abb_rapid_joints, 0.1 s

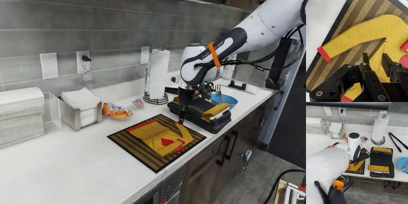R joints -22 16 7 -122 -2 138 -41, 553 -153 78, 0 -1 -100, -45 90 -1, 28. Camera 181 638 538, 52 -75 -41, -79 -60 11
MoveAbsJ [-22.2,15.7,6.9,-121.9,-2.4,138.4,-40.8], vmax, fine, tool0;
g_MoveTo 27.6;

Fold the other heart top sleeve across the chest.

MoveAbsJ [-27.6,26.4,9.5,-107.2,-5.0,133.4,-69.3], vmax, fine, tool0;
g_MoveTo 22.2;
